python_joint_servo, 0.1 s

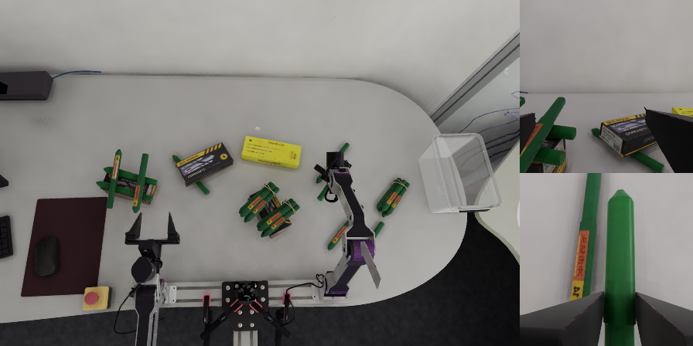R joints -1 108 68 -29 14 35, 407 -343 63, 33 -25 -91, -61 -79 -1, 24. L joints -1 1 1 -2 0 -1, 239 289 194, 100 -1 -3, -1 -100 1, 88. Camera -7 14 1301, 33 -6 -94, -2 -100 5
right.servo_j([-0.021, 1.879, 1.182, -0.506, 0.245, 0.609])
right.gripper.move(0.024)
left.servo_j([-0.011, 0.017, 0.012, -0.037, 0.003, -0.010])
left.gripper.move(0.088)

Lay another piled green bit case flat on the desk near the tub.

right.servo_j([-0.035, 1.925, 1.165, -0.457, 0.259, 0.627])
right.gripper.move(0.000)
